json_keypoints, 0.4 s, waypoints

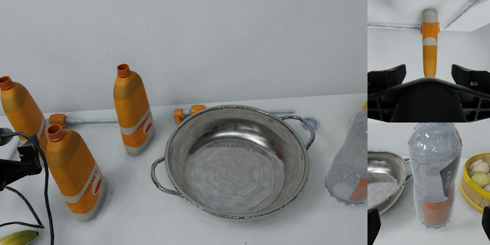R 258 -264 157, 93 12 -35, 13 -99 0, 100. L 400 371 151, 96 12 -25, -12 99 0, 90. Camera 40 32 548, 70 4 -71, -1 -100 -7
{"right": {"points": [146.0, -278.6, 198.9, 249.8, -204.3, 157.6, 265.5, -323.1, 157.3]}, "left": {"points": [284.5, 356.4, 180.6, 393.0, 425.2, 150.5, 406.5, 316.0, 150.7]}}

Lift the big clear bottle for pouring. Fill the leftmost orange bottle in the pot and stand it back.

{"right": {"points": [216.7, -272.9, 169.6, 321.3, -199.2, 129.5, 336.3, -318.0, 128.9]}, "left": {"points": [356.7, 368.8, 164.0, 465.3, 437.6, 134.0, 478.6, 328.3, 133.5]}}
